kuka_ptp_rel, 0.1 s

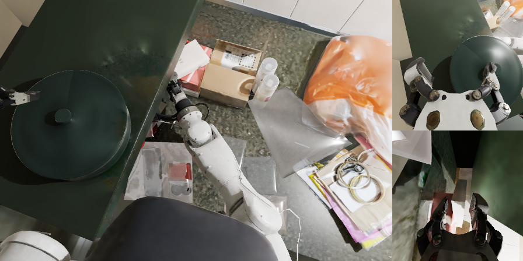R joints -34 -104 20 -29 -138 13 2, 588 214 103, 71 69 -14, 9 11 99, 53. L joints 114 -31 -162 -116 -8 -17 -80, 352 457 417, 75 -30 -58, -35 -94 3, 120. Camera 184 -8 987, 27 8 -96, 29 -96 0

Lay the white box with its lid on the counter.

R: PTP_REL {A1 -0.03, A2 0.01, A3 0.04, A4 -0.07, A5 -0.02, A6 -0.05, A7 0.06}
R: GRIP(51.7)
